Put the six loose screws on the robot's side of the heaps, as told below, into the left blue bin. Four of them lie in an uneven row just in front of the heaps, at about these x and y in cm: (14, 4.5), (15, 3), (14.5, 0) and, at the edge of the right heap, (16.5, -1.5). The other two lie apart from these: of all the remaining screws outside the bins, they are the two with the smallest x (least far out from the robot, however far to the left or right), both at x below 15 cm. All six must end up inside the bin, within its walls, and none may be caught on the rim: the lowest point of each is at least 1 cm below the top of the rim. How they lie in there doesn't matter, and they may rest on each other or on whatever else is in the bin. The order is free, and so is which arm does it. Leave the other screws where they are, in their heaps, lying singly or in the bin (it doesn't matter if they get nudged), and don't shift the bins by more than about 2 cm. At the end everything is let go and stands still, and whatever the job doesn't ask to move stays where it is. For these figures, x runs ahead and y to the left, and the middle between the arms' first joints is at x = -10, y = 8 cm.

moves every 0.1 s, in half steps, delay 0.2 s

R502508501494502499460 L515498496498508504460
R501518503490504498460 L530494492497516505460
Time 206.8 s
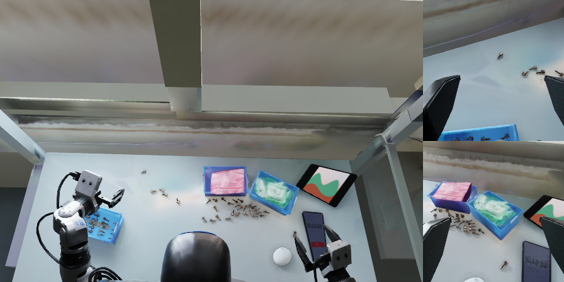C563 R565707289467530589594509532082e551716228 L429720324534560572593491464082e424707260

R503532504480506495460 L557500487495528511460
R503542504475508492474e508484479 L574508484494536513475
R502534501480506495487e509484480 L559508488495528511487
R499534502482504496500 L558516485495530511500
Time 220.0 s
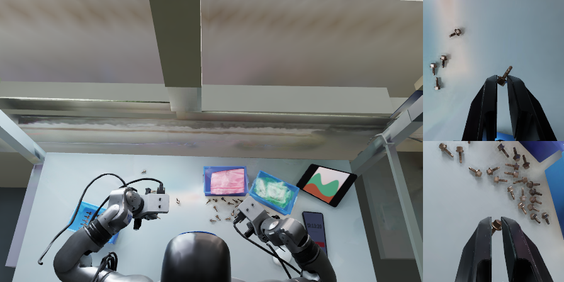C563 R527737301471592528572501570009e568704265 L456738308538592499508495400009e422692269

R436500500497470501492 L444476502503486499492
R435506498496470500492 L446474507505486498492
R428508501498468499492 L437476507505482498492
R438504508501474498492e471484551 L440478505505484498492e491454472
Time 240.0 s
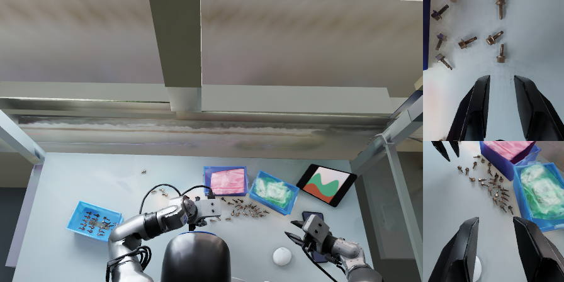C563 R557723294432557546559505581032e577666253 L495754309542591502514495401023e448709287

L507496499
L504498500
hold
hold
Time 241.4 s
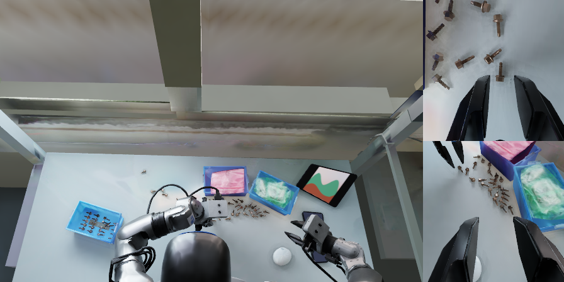C563 R557723294432557546559505581032e577666253 L500756310542591501512496401023e452710287

L501518498
L501512498500500500477
L501508498500500500477
L499504497500500500489
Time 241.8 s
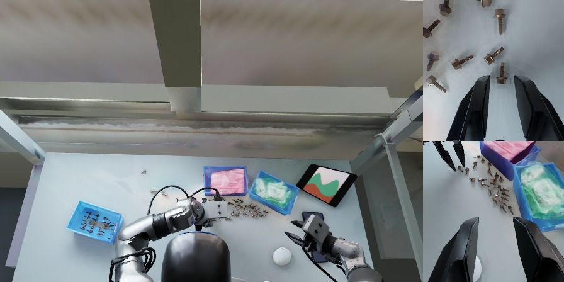C563 R557723294432557546559505581032e577666253 L500758310542591502512496401011e452711287

L499504497500498500491
L499504497500498500491
L499504497498498499491
L497504496
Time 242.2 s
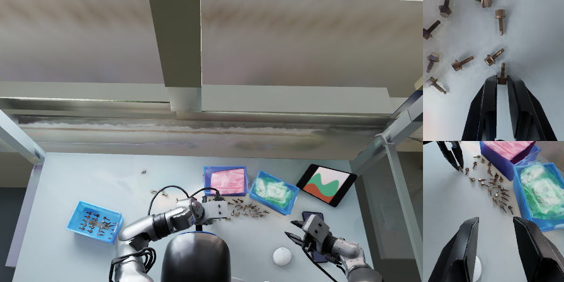C563 R557723294432557546559505581032e577666253 L501758310542591502512497401009e452711287

L497504496
L497504496
L497502496
L497504496
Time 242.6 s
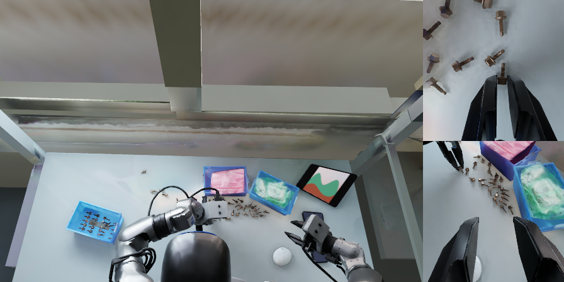C563 R557723294432557546559505581032e577666253 L501759310543590503513497401009e451711286

L497504496
L497504496
L497502496
L490486498499496502491
L482470500499492502491
L451442505499482502491
L428420512501476498491
L416426513501474498491
L427440509502478496491
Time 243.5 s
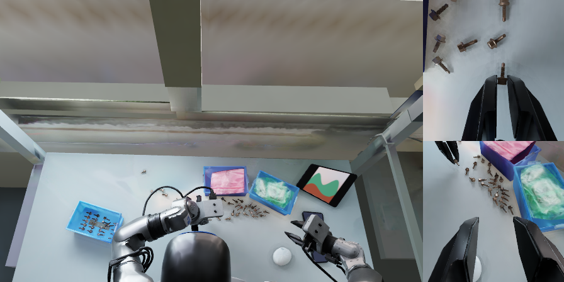C563 R557723294432557546559505581032e577666253 L492752310539592506523497403009e447709286

L430454507502482496491
L455468505502488496491
L453474506502488496491
L445476509502486496491
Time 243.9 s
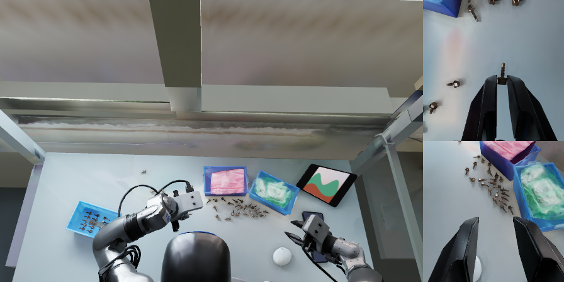C563 R557723294432557546559505581032e577666253 L479745311538592511535497406009e437705283

L423474512503482499491
L453476511504490497491
L453478511504490497491
L442480510504486497491
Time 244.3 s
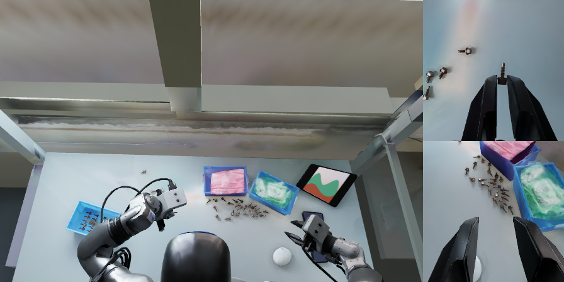C563 R557723294432557546559505581032e577666253 L468742311537592513543496410009e430702277

L419480512505480498491
L447480513506488496491
L449478513506488496491e474468470
L440478514505486498491e475464468
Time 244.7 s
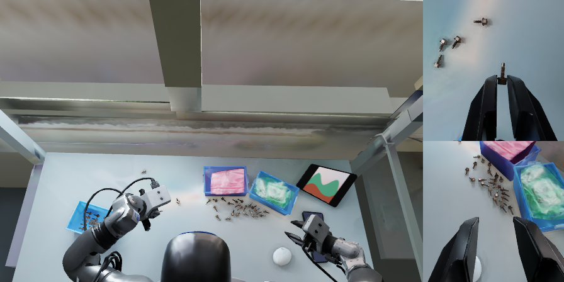C563 R557723294432557546559505581032e577666253 L457741311536592516551496414009e424698271

L418480510503480499491
L449480513505488498491
L445478514505486498491
L436480509505484498491
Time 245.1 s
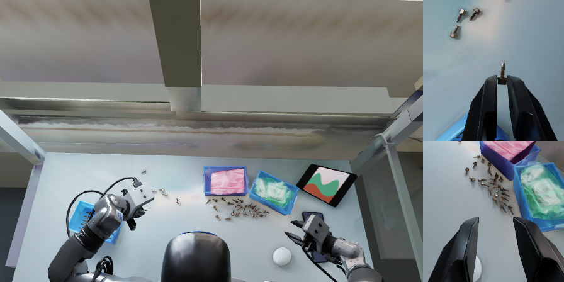C563 R557723294432557546559505581032e577666253 L446739310534592519559495419009e420693265

L415480506504480500491
L446476512508488497491
L444476511510488498491
L435480502507484499491
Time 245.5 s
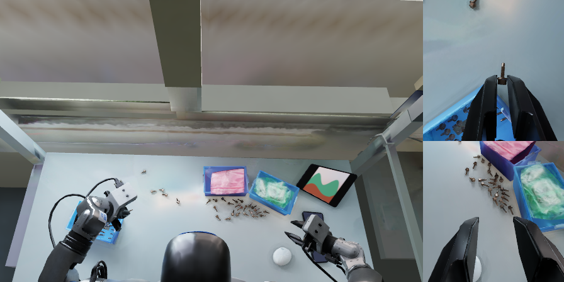C563 R557723294432557546559505581032e577666253 L435739309532592522566495425009e418689260

L414480499506480501491
L442476510509488500491
L445492509510488502491
L440510500507486503491
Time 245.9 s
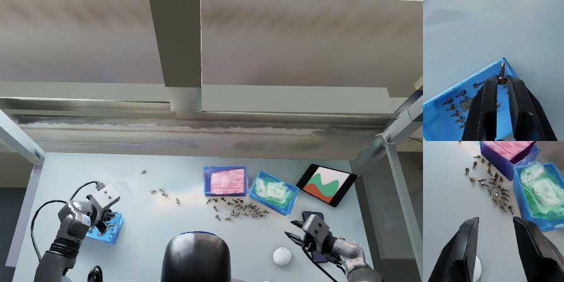C563 R557723294432557546559505581032e577666253 L424738307531592524573494432009e417687255

L430522493505480503491
L448510502507486503491
L466516506505490503491
L480522506505492504491
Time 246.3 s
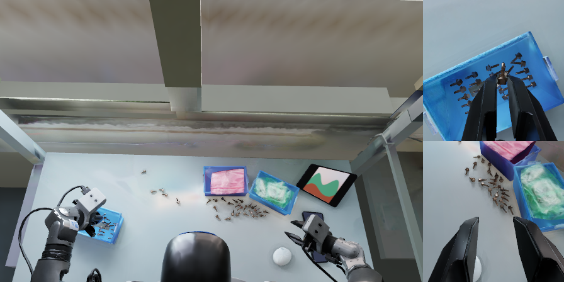C563 R557723294432557546559505581032e577666253 L416743305529592528579494439009e417689253

L484532501501490503491
L485528499501492503491
L486522502501494503491
L488516503503494504491
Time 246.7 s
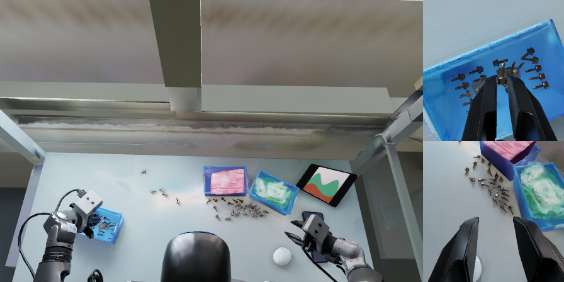C563 R557723294432557546559505581032e577666253 L414748305527591530582494443009e418692252

L488512503503496504491
L488510503501496503491
L488512501501496503491
L490512502
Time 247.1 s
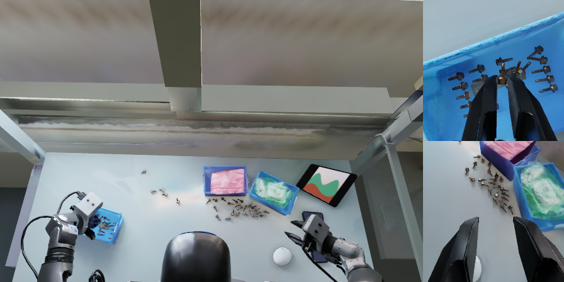C563 R557723294432557546559505581032e577666253 L413751305526591531583495445009e418694253

L490506502
L490500502
L494494504
L494494504
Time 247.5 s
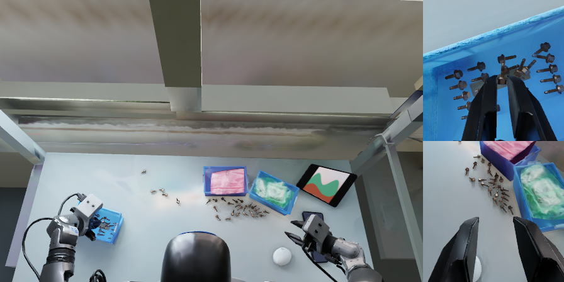C563 R557723294432557546559505581032e577666253 L412753304526591531584495446009e418695253

L494494504
L494494504
L494494504
L496494505
L496496503
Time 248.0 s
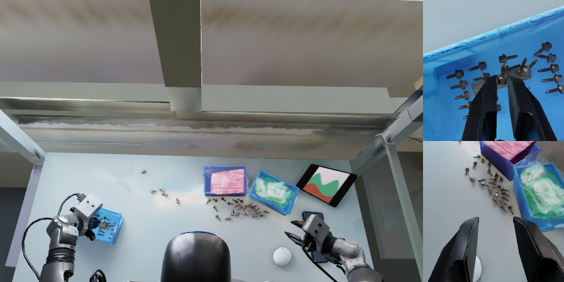C563 R557723294432557546559505581032e577666253 L412753304525591532584495446009e418695253

L498496504
hold
hold
hold
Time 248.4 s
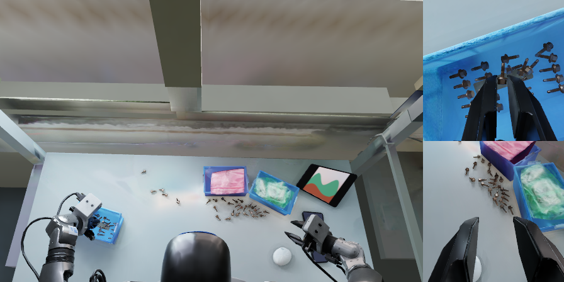C563 R557723294432557546559505581032e577666253 L412753305525591532584496446009e418695253

hold
L500498500499498502515
L501498498500498500515
L502474501500506500512
L502452501501512498500
L531422510501524498500
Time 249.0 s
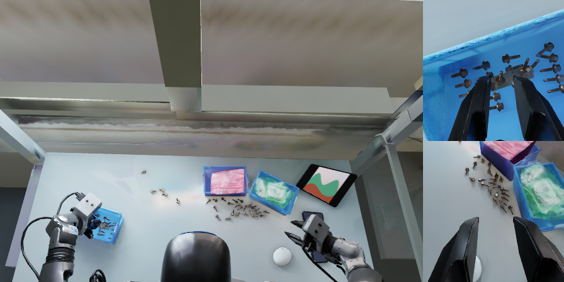C563 R557723294432557546559505581032e577666253 L411752305523592532584497446023e418693253

L560406518502532496500
L583432522500532496500
L589468518498526495500
L591498513495522496500
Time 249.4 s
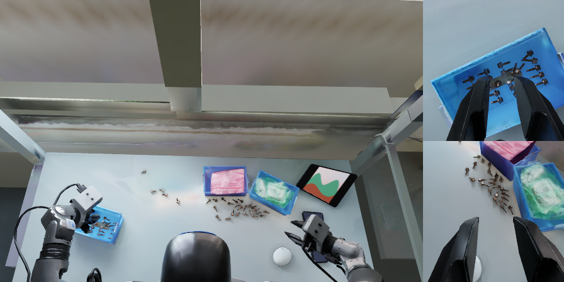C563 R557723294432557546559505581032e577666253 L417737309528591529574499433023e417687255

L564508500494516499500
L563518497494516499500
L571522496494518499500
L586522501496522498500
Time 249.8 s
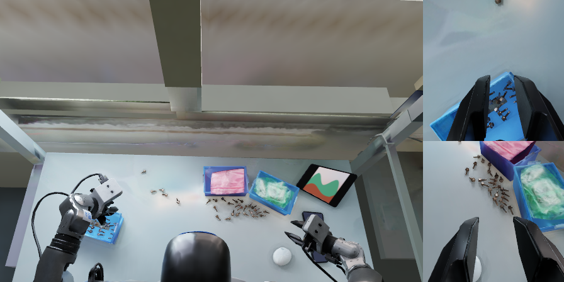C563 R557723294432557546559505581032e577666253 L430735312533591525565498424023e418687260

L562522496495516502500
L561524493495516502500
L567524494496518500500
L582526495497522501500
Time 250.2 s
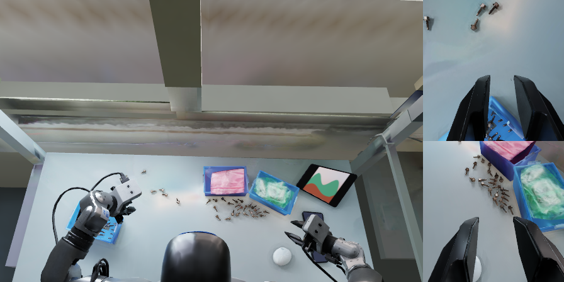C563 R557723294432557546559505581032e577666253 L443738313536591521556497418023e420692265

L561524493497516501500
L562524492496518503500
L568526492497520501500
L583526493500524500500
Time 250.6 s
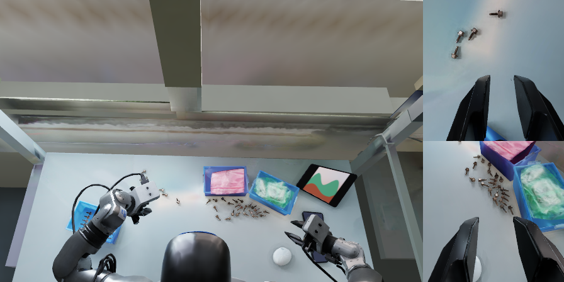C563 R557723294432557546559505581032e577666253 L454741313539591516547496412023e423696270

L560524491499518502500
L562522492499518502500
L570522493499520502500
L583526493499524502500
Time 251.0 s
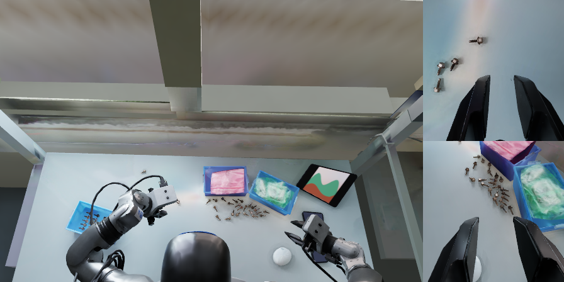C563 R557723294432557546559505581032e577666253 L466744313541591512537496407023e428700276

L561522493501516503500
L561522493501516503500
L569520495501520503500
L580520494500524500500
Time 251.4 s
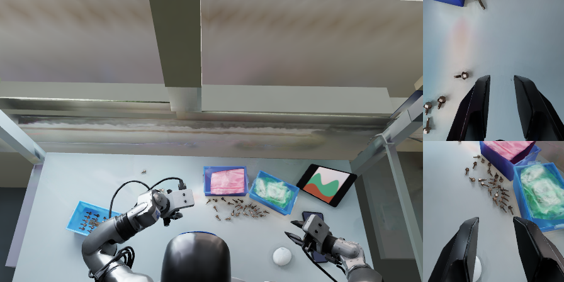C563 R557723294432557546559505581032e577666253 L478748313542591507527495404023e435704282

L561520493499518502500
L554516495502516501500
L550510497502516501500
L550508497502516501500
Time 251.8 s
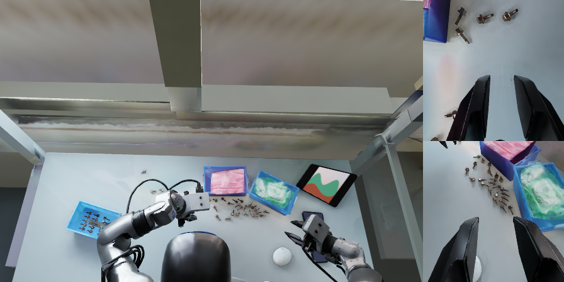C563 R557723294432557546559505581032e577666253 L489751312542591502516495401023e443706286

L541506497502514501500
L535506497502512501500
L530502497503510499500
L529500499503510499500
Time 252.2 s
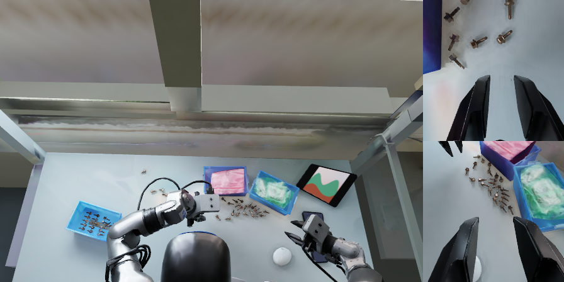C563 R557723294432557546559505581032e577666253 L495752312542591500510495401023e448706288

L528500498503508499500
L528500498503508499500
L526500497503508499500
L522498500503508499500
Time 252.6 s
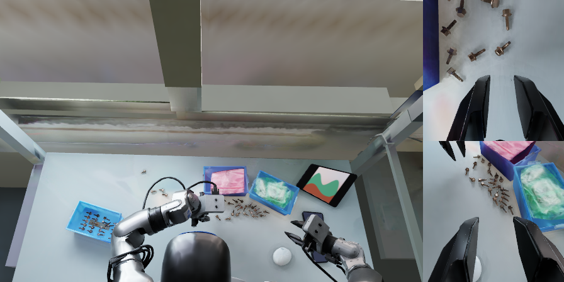C563 R557723294432557546559505581032e577666253 L499753312542591498508495400023e450707289

L518496500503508499500
L514496498503506499500
L512496497503506499500
L512496497
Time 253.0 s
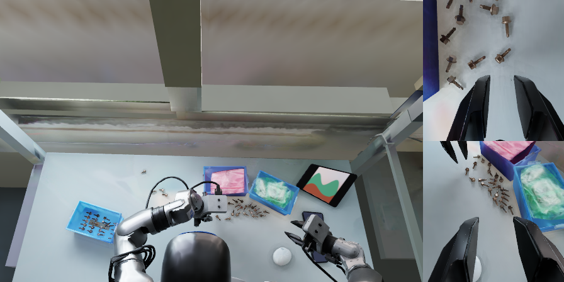C563 R557723294432557546559505581032e577666253 L500754313542591498506495400023e452707290

L512496494
L509496495
L505496498
hold
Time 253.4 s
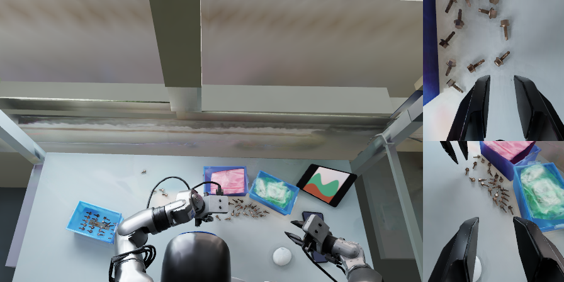C563 R557723294432557546559505581032e577666253 L501753312542591498504496400023e452707290

hold
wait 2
L512506499
L521512499
L521514501
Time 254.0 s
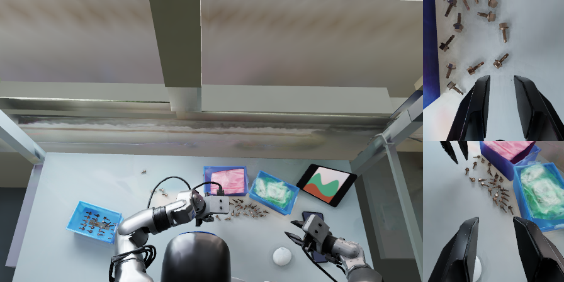C563 R557723294432557546559505581032e577666253 L502753312542591498504496400023e453707290

L510518502
L504518502
L502518501
L503520499
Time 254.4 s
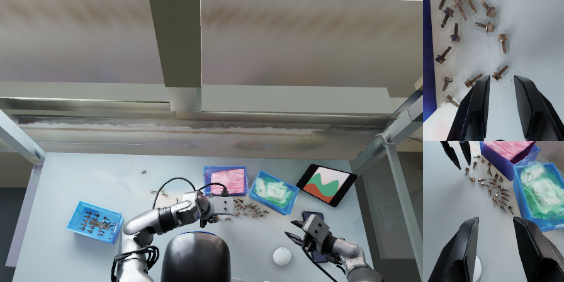C563 R557723294432557546559505581032e577666253 L505755312542591498504496400023e455708290

L500520500
L501520498
L501512498500500500477
L498508499500500500477
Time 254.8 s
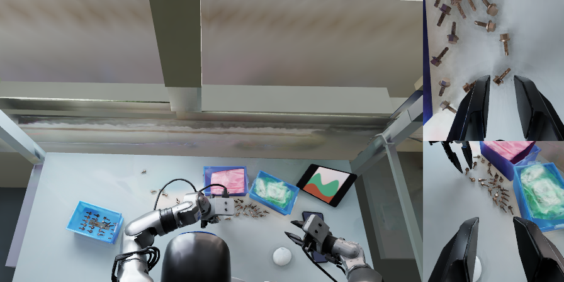C563 R557723294432557546559505581032e577666253 L505758312542591498504496400023e456709289

L499504497497500501489
L499504497497500501492
L497506496497498501492
L497504496499498502492
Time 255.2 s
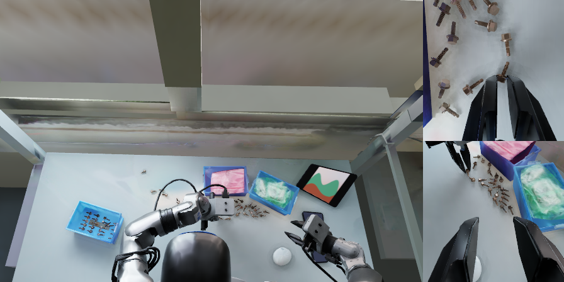C563 R557723294432557546559505581032e577666253 L506758313542591498503497400009e456709289

L497504496
L497504496
L497504496
L497504496
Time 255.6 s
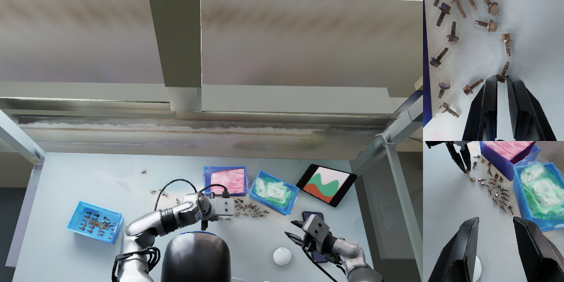C563 R557723294432557546559505581032e577666253 L506758313542591499504497400009e456709289

L499504497
L499504497
L497504496
L497504496
L490488498497496501492
L482470496497492501492
L453442497497482501492
L431418500501476498492
L420424502501474498492
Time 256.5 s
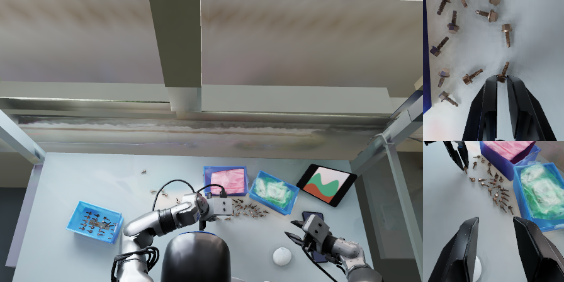C563 R557723294432557546559505581032e577666253 L501756312540592500509496401009e453708289

L427440500501478498492
L431456500499482497492
L456468504502488496492
L454474503502488496492
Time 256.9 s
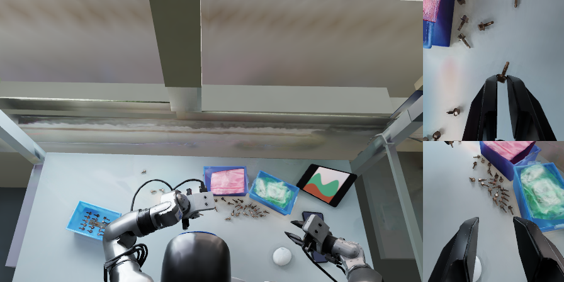C563 R557723294432557546559505581032e577666253 L486746312538592506524496403009e443704287

L445476505501486498492
L422474505500482500492
L453476506504488497492
L453478506504488497492
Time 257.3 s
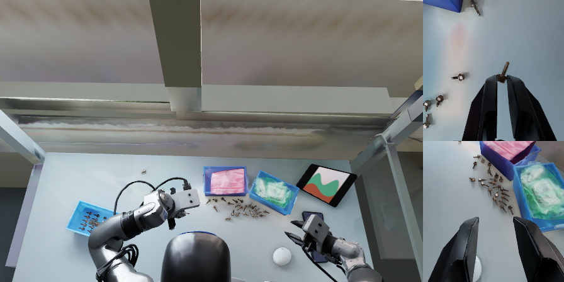C563 R557723294432557546559505581032e577666253 L475743311536593508533495406009e435702283

L444478506504486497492
L421478507503482499492
L452480508504490497492
L452480508504490497492
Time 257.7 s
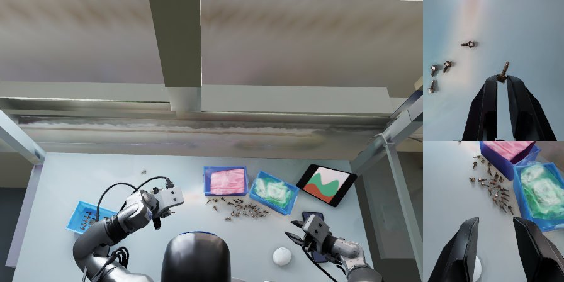C563 R557723294432557546559505581032e577666253 L464741311535593511542495409009e428699277

L439482507504486497492
L418480505504480500492
L449478509505486498492
L449476509505488498492
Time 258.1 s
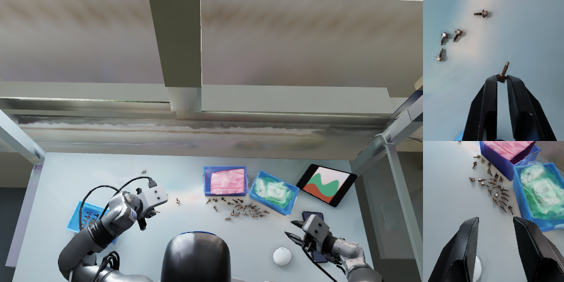C563 R557723294432557546559505581032e577666253 L453740309533593513550494413009e423695271

L438480504504486500492
L416482500504480502492
L447480508507488499492
L446478507507488499492
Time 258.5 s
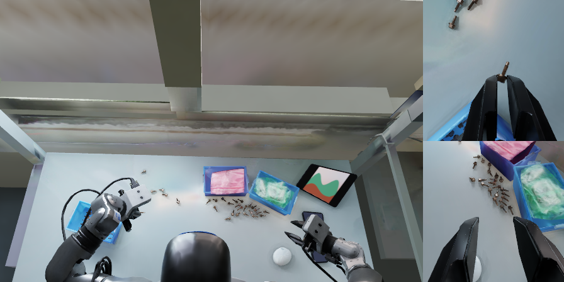C563 R557723294432557546559505581032e577666253 L442739308531594515557494418009e420691264

L438480499507486499492
L416482491506480501492
L446478505509486500492e495468473
L450488512513488502492e496482480
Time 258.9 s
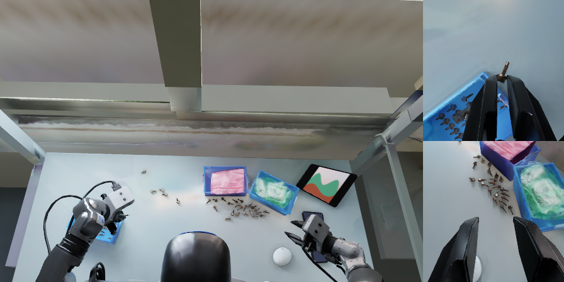C563 R557723294432557546559505581032e577666253 L431739304529594516565493424009e418688258

L445508503510486502492
L435522493506482501492
L451506505510488502492
L467512509507490503492
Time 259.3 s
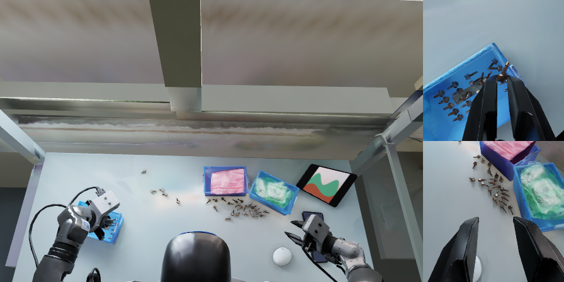C563 R557723294432557546559505581032e577666253 L423742301529594520571493430009e417687253

L481524507505490504492
L485532504503490504492
L485530499500492504492
L485522499500494504492
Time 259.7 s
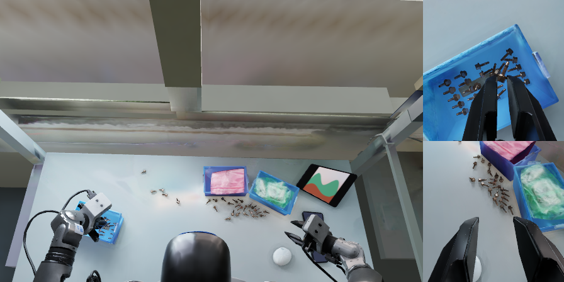C563 R557723294432557546559505581032e577666253 L419746302527593524576495435009e417689251

L488516501501496503492
L490514502501496503492
L489512504
L488512503503496504492
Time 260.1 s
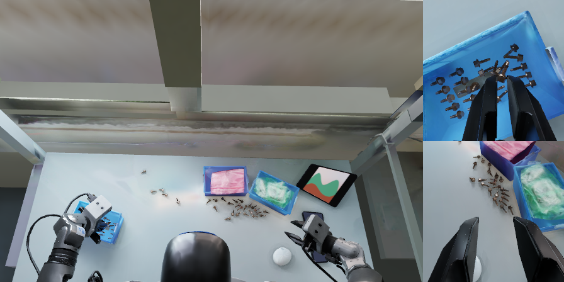C563 R557723294432557546559505581032e577666253 L418750301526593524578495437009e418692251

L488512501501496503492
L490506502
L492500503
L492496503
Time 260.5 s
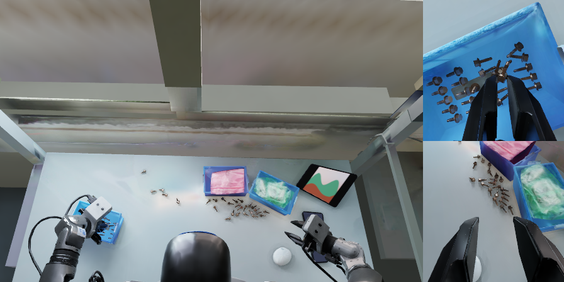C563 R557723294432557546559505581032e577666253 L418753301525594525579495439009e418693251

L494496504
L494496504
L494496504
L494496504
L496496503
